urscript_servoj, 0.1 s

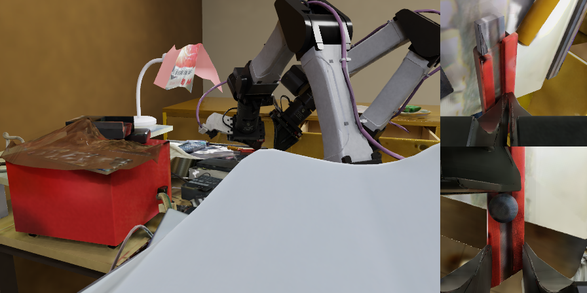R joints -18 59 26 -20 -26 -30, 244 -229 58, 65 25 -72, 35 -94 0, 22. L joints -47 118 82 -17 10 -74, 299 -208 65, 27 -55 -79, 31 -73 61, 0. Camera 1 770 321, 37 -90 -24, -92 -39 0
servoj([-0.3180, 1.0256, 0.4465, -0.3448, -0.4545, -0.5242]) # right
rq_move(189) # right
servoj([-0.8279, 2.0575, 1.4249, -0.2970, 0.1745, -1.2944]) # left
rq_move(255) # left

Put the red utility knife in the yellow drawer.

rq_move(255) # right
servoj([-0.8473, 2.0281, 1.3778, -0.3026, 0.2102, -1.2926]) # left
